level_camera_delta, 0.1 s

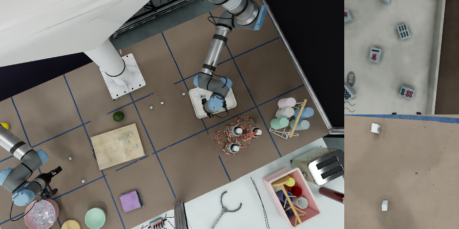R -745 1250 -241, -12 97 23, -88 0 -48, 88. L 233 1334 161, -1 100 0, 39 0 -92, 28. Camera 1396, 0 100 9, 100 0 0

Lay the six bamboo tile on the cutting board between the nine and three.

R500500500500500500500 L592501541500470500500
